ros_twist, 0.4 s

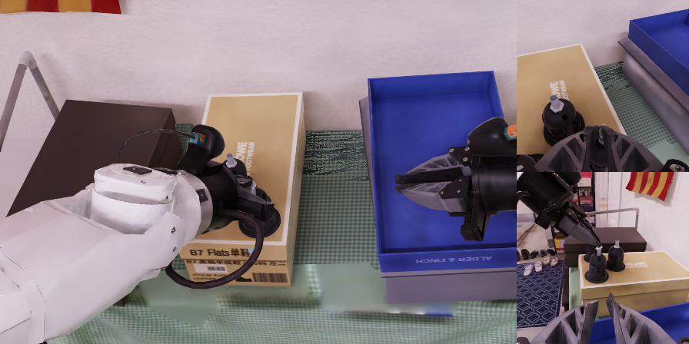R 552 -2 213, 17 93 -34, 98 -18 -1, 15. L 577 191 186, 69 -27 -67, -34 -94 3, 11. Camera -2 3 957, 61 18 -78, 11 -98 -14

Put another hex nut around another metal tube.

right_twist: {linear: {x: 0.000, y: 0.000, z: 0.000}, angular: {x: 0.00, y: 0.00, z: 0.00}}
right_gripper: {position: 0.015}
left_twist: {linear: {x: 0.004, y: -0.001, z: 0.000}, angular: {x: 0.07, y: 0.20, z: -0.01}}
left_gripper: {position: 0.000}
